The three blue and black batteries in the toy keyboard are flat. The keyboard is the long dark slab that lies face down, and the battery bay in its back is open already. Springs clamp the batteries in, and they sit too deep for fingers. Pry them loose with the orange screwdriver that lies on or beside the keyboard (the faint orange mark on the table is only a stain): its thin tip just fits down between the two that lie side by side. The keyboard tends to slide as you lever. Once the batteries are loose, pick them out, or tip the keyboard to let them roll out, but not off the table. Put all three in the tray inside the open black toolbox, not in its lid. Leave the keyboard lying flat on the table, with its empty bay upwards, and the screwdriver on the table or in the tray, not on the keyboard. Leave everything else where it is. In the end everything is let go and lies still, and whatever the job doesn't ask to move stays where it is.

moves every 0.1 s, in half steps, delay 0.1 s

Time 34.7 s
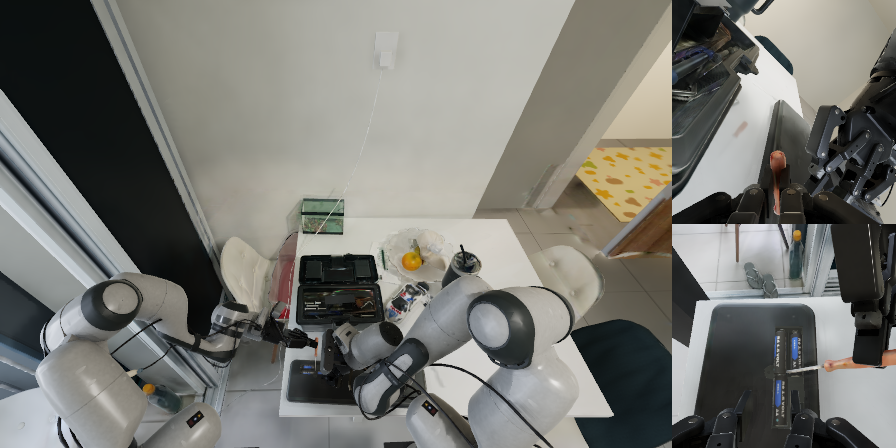C547 R490774336450587502504500600036e581630313 L484768356596517478497427432010e369658324

R474508505501500518500 L499500498494504502490
R474508503501498518500 L498496499494502502490
R478506504500498516500 L494494500494502500490
R483504505501498512500 L489490499494502500490
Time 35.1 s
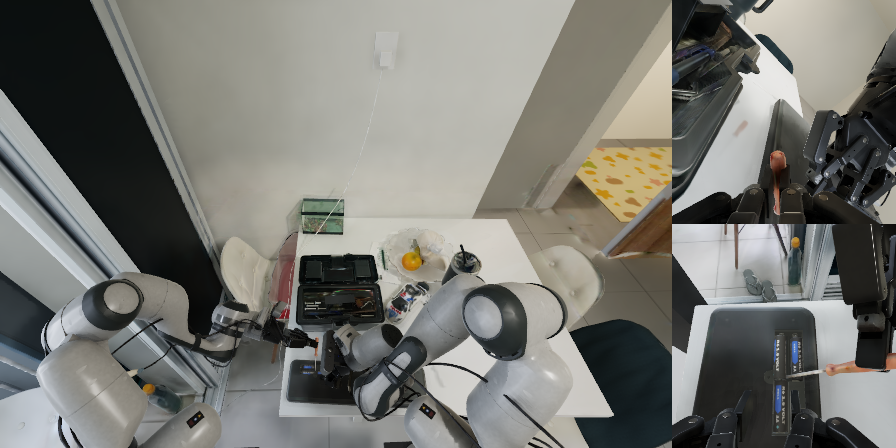C547 R489775336447585503505500600036e581632316 L484768356596517478498426433010e370658324

R485502506501498510500 L485488500494502500490
R487502506502498508500 L482486501494502500490
R489502507502498508500 L480484501494502500490
R491502506502498506500 L476482502494502500490
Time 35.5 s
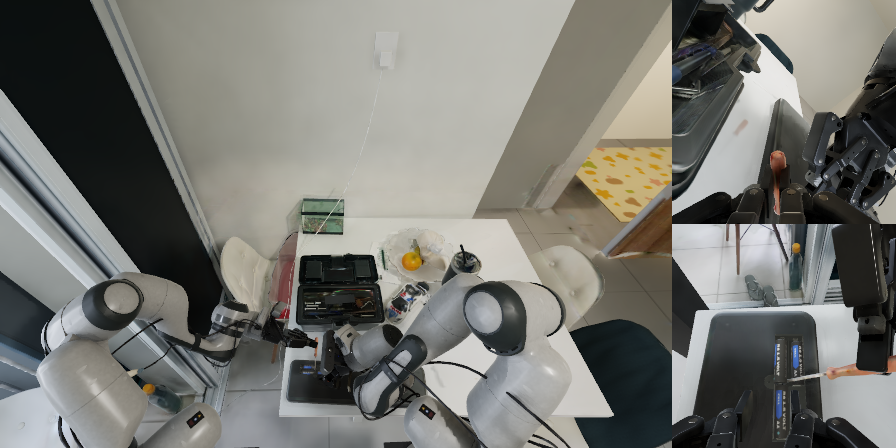C547 R488775336445583502505501600036e582634318 L483768356596517477498425434010e370658324

R493502504502498506500 L478480502494502500490
R494502502 L478478504
R496502501 L480478503
L482478503
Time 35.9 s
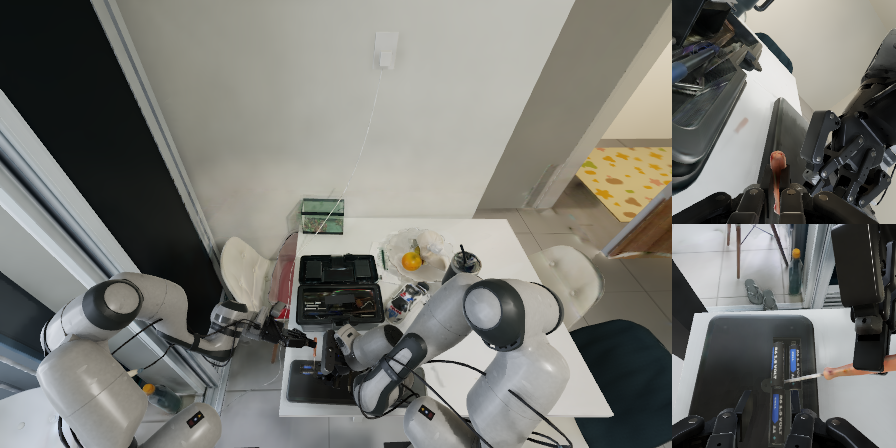C547 R487775337443582502504500600036e583636320 L482768356596517477498424435010e370658324

L482478503
L482478503
L486478504
L492480502
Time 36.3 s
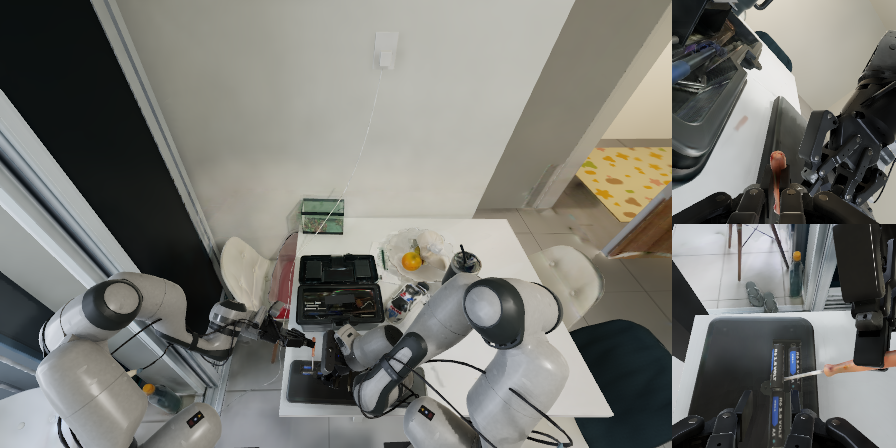C547 R487775337442581502504500600036e584637321 L481768356596517476497424435010e370657323

L496486501
L500494500
L504500499
L506500498
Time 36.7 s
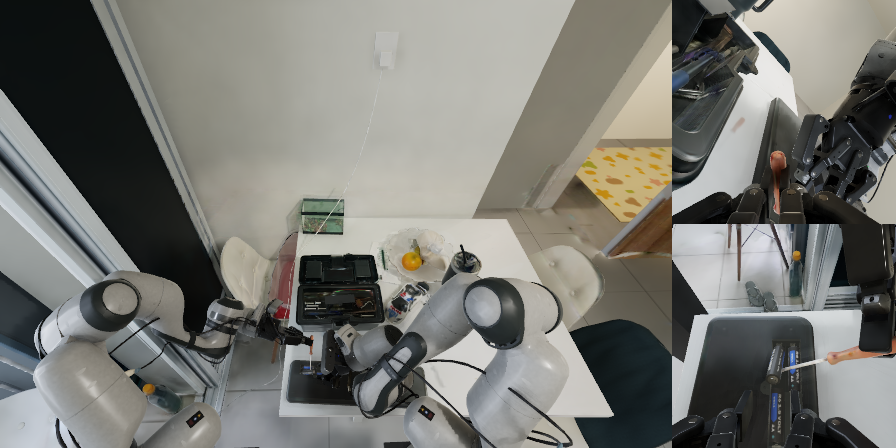C547 R487775337442582502504500600036e584637321 L479765357595517475497423436010e370655322

L506500498
L504500501
L505500503
L503502503
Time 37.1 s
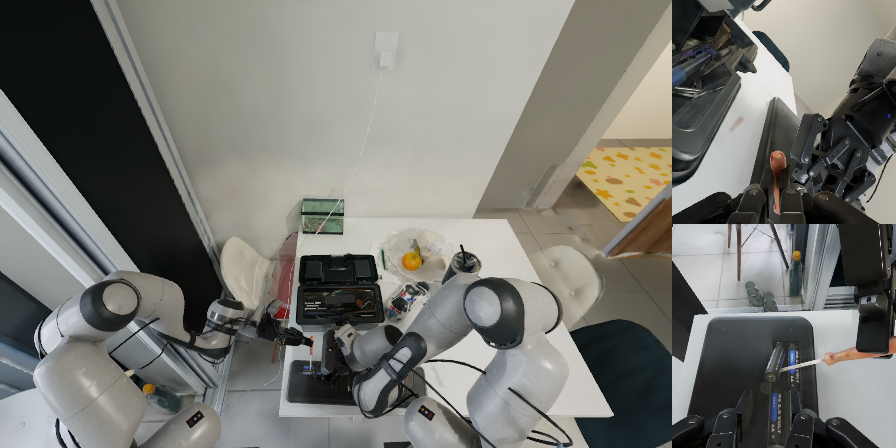C547 R487775337442582502504500600036e584637321 L480765356595516475497423436010e370655322

L503502503
L503502503
L503504503
L503504503
L503504503
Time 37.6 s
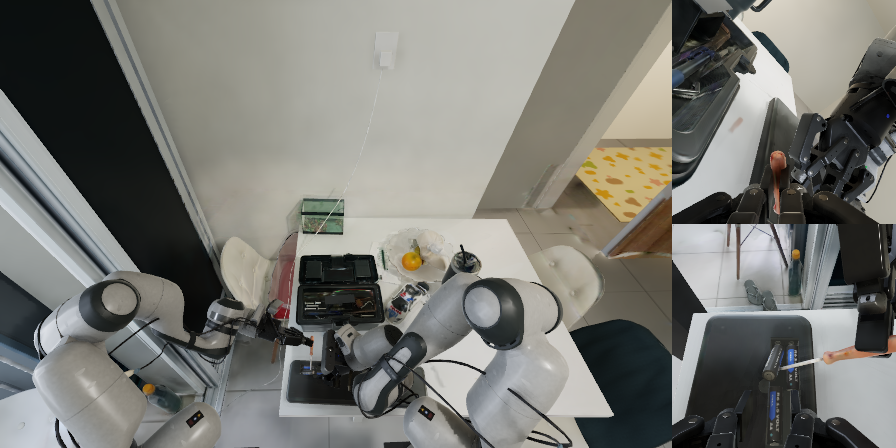C547 R487775337443582503504500600036e583636321 L480765356595516475497423436010e370655322

L503502503
hold
hold
hold
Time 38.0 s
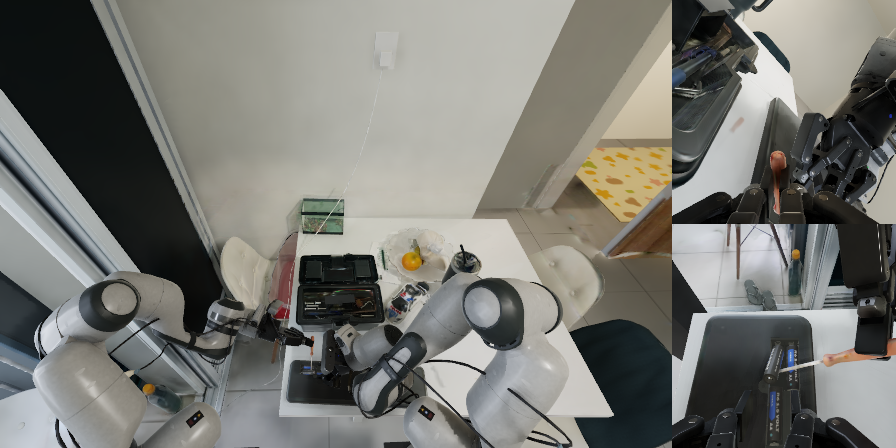C547 R487775337443582503504500600036e583636321 L480766356596517476497423436010e370656322

hold
hold
hold
hold
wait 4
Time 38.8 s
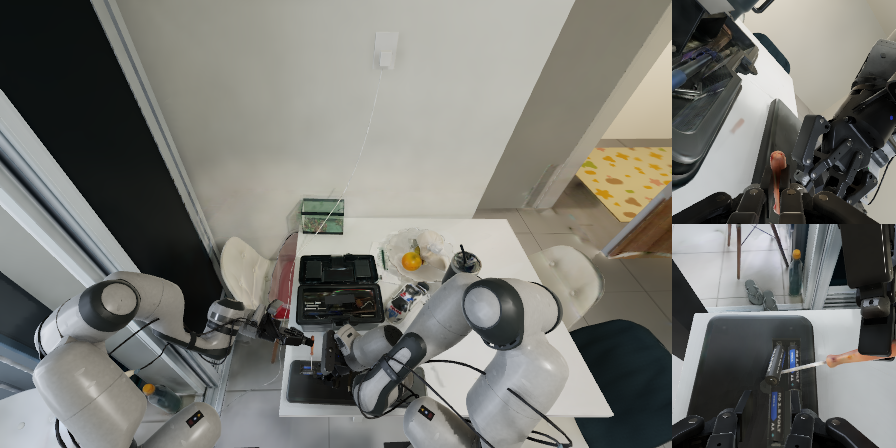C547 R487775337443582502504500600036e583636321 L480765356596516476497423436010e370656322

R494502500500508500500
R487506497500514500500
R479512498500516500500
R478516496499514498500
R481516499499514498500
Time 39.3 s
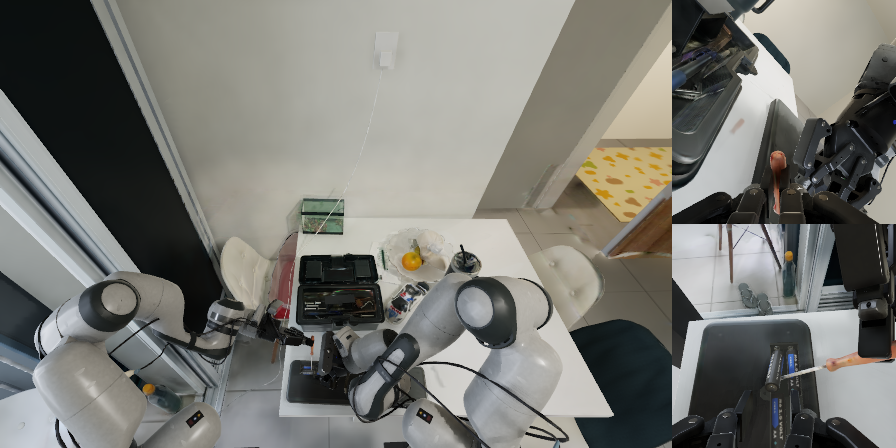C547 R485776336443582506510500599036e579637323 L480765356596516476497423436010e370656322

R486514504499512498500
R488514508500508500500
R489516511
R489516511
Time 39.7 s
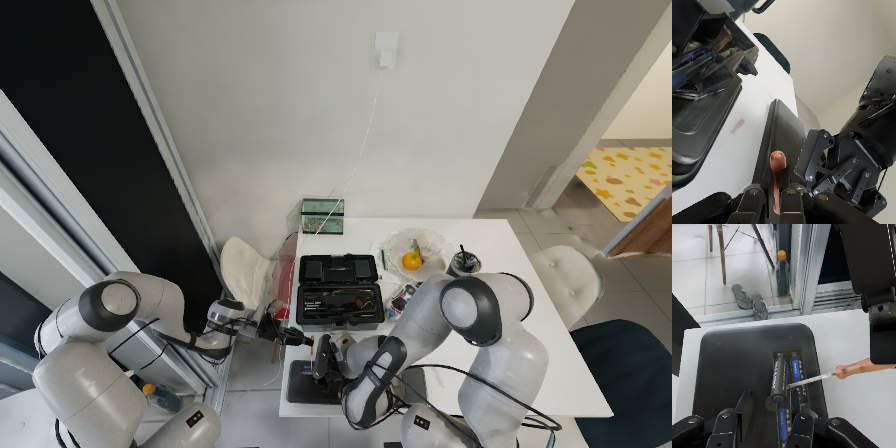C547 R483777335443582509515500599036e572637325 L480765356596516476497423436010e370656322

R491516511
R489516507e505526528
R491514506e509526526
R490512503
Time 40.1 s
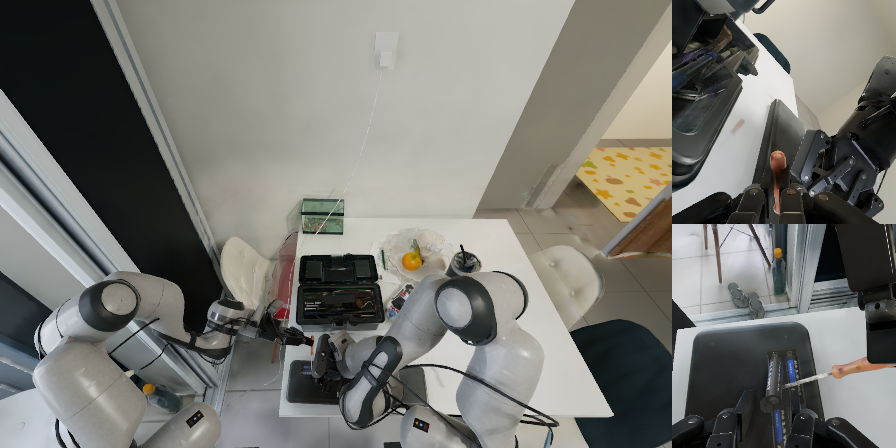C547 R483778336445583510517499599036e570637325 L480765356596516476497423436010e370656322

R486508502
R485508500
R488506501
R488506501
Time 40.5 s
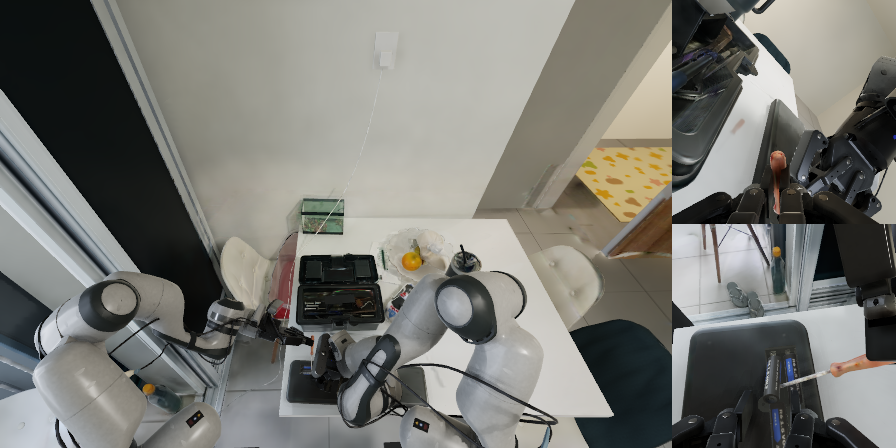C547 R482778337444583510517499599036e571638326 L480765356596516476497423436010e370656322

R492504500
R496504501
hold
hold
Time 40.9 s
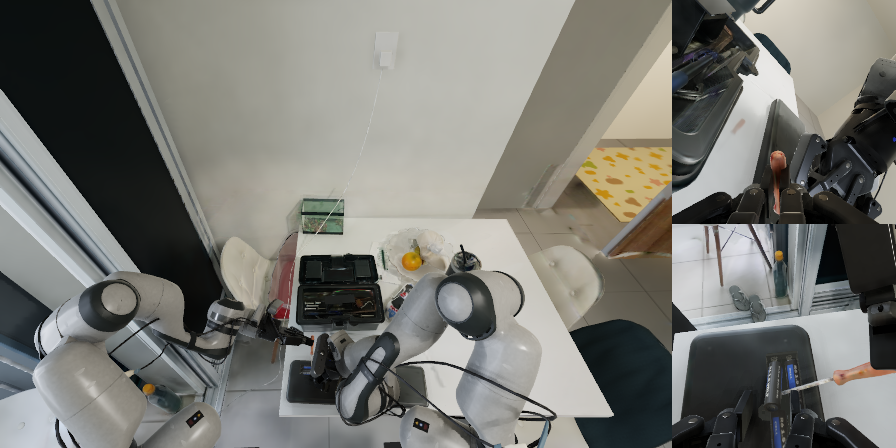C547 R481779337443582509516500599036e572640328 L480766357596516476497423436010e370656322

hold
hold
hold
R502500499499500498464
R502500499499500498464
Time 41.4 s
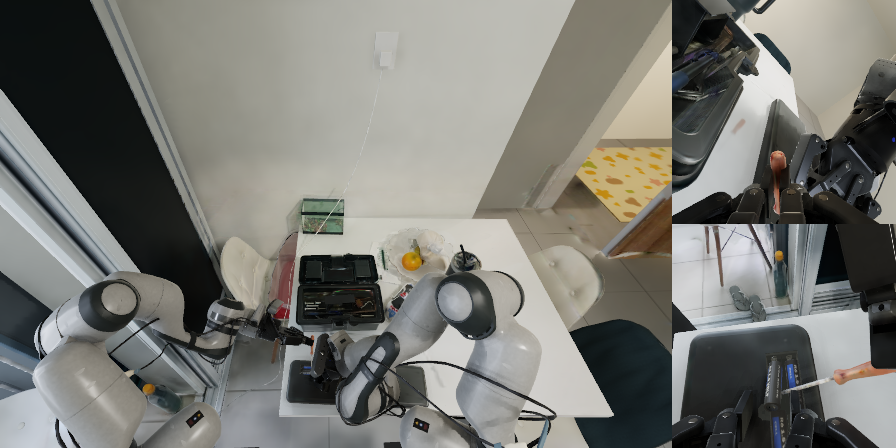C547 R481779337443582509516500599035e572641329 L480766357596516476497423436010e370656322

R502500499499500498467
R502500499499500498476
R504500499499500498485
R504500499499500498486e508500500
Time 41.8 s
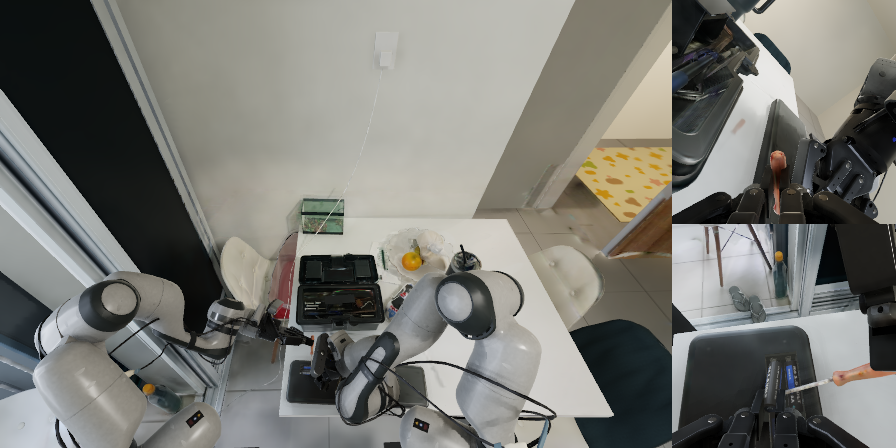C547 R481779337443582509516500599014e572641329 L480766357596516476497423436010e370656322

R506494498499500498486e513496494
R506490498
R512472497
R517456495
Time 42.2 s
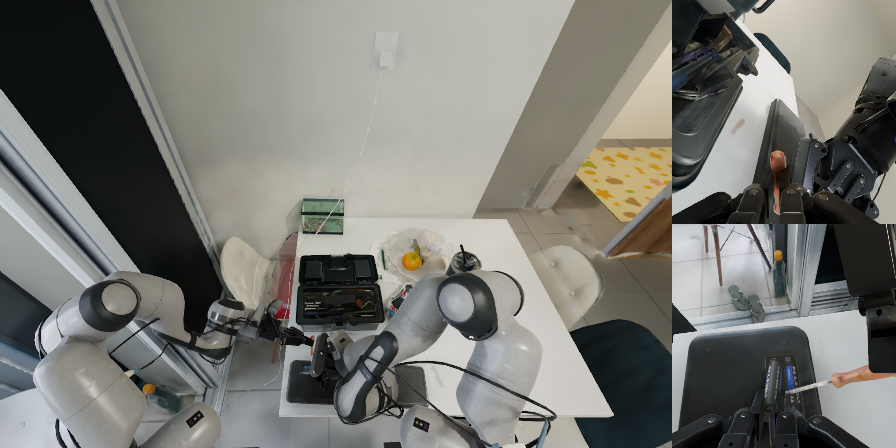C547 R480778337443582509516500599014e573640327 L480766357596516476497423436010e370656322

R533434506
R550418515501498496490
R571410539501496496490
R588412555502494493490e629454336
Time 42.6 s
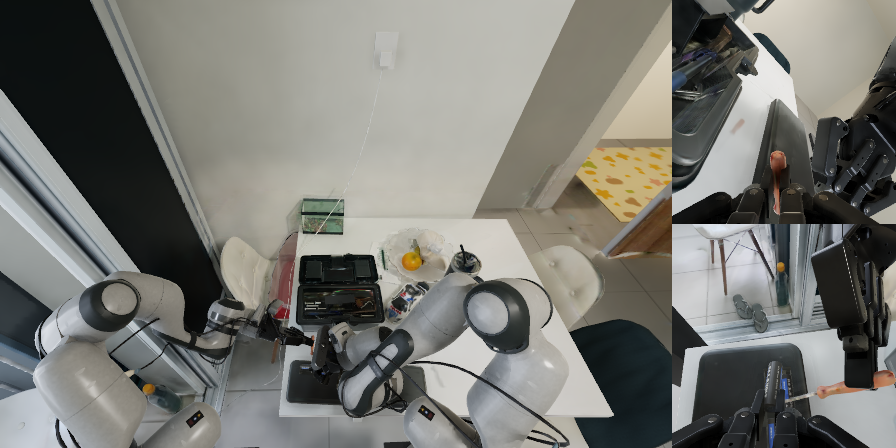C547 R481768339440580508515501599014e583635318 L480765356596516476497423436010e370656322

R597412573500494494490e637482340
R596406586501492496490e640506352
R586410586502492499490e627524380
R573416584504494505490
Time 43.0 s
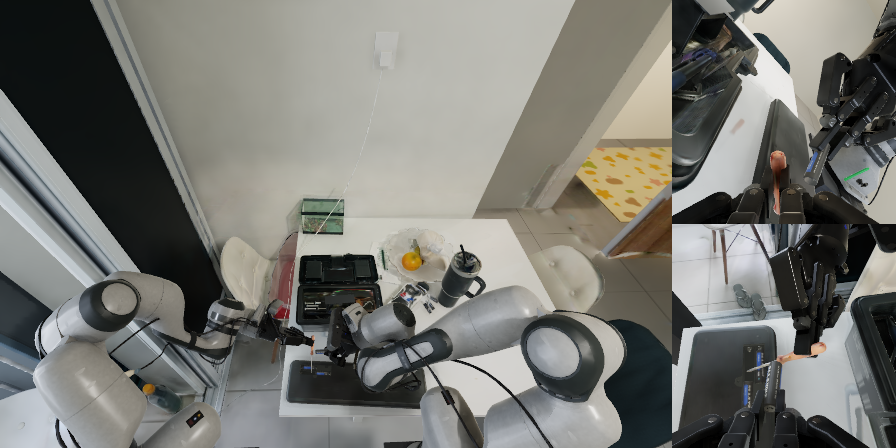C547 R495758349445583505512501599014e599630298 L480765356596516476497423436010e370656322

R559426571502492508490
R534448542502492506490
R534454542504492505490
R542456547505492503490
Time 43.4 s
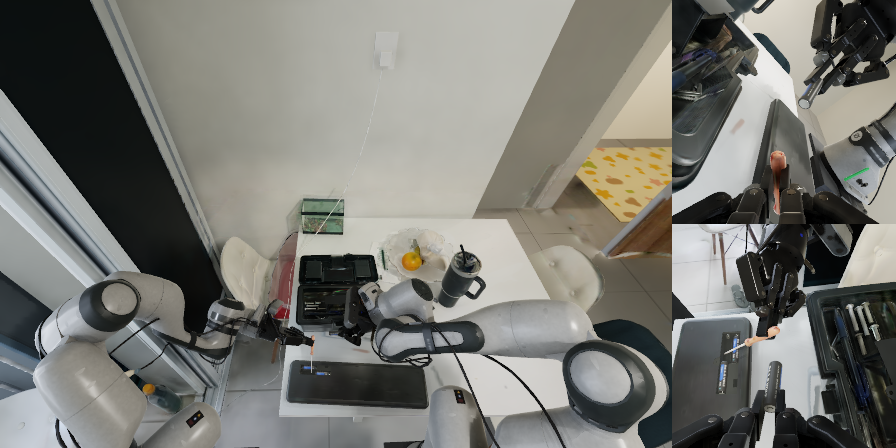C547 R504750359443582504510502599014e612635288 L480765356596516476497423436010e370656322

R557456557504490501490
R546462548504492501490
R550464555505494503490
R553466558503492503490
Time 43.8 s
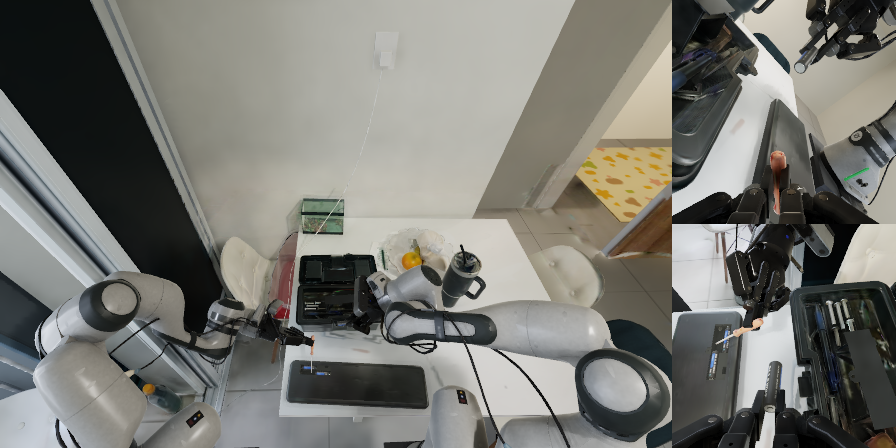C547 R511745366443582503507502600014e616638286 L480765356596516476497423436010e370656322

R562468566503492503490
R548474553503494503490
R545480560503494503490
R545486565502492501490
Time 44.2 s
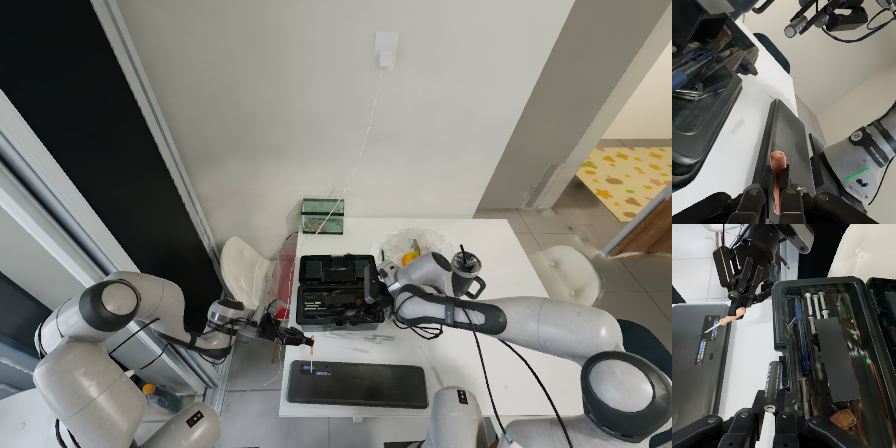C547 R519742374442582502505501600014e619640285 L480766356596516476497423436010e370656322

R548488576502490501490
R535490561502492501490
R535492567502492501490
R536494571502492501490
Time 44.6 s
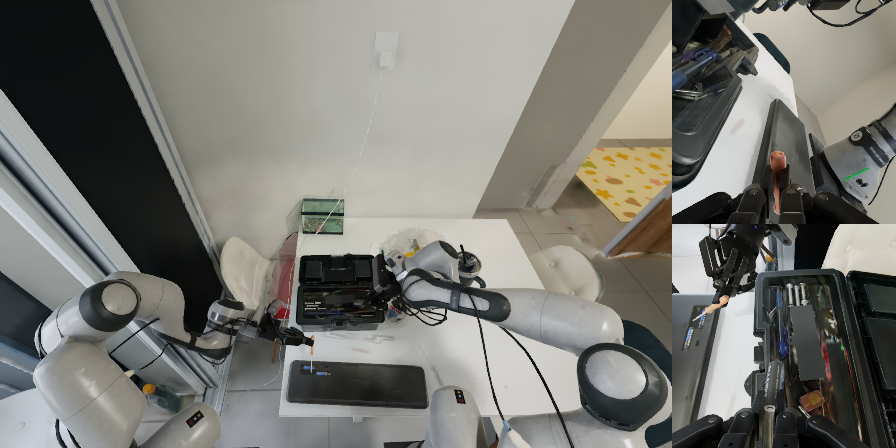C547 R525741383442582501503501600014e620642289 L480766356596516476497423436010e370656322

R544496583502490501490e516536550
R534494565503492503490e517532539
R533504568501492504490
R530514562501492504490
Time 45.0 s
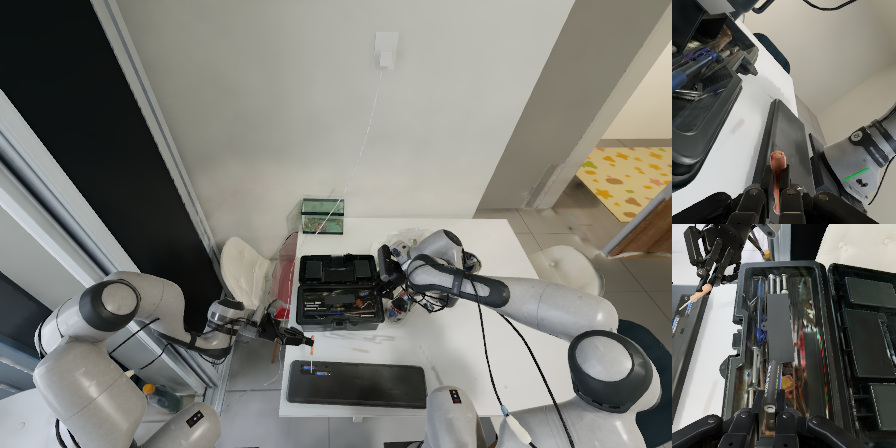C547 R530742393442582500500501600014e620645295 L480766356596516476497423436010e370656322

R527520561501492502490
R518528551502494501490
R509530539
R504530528
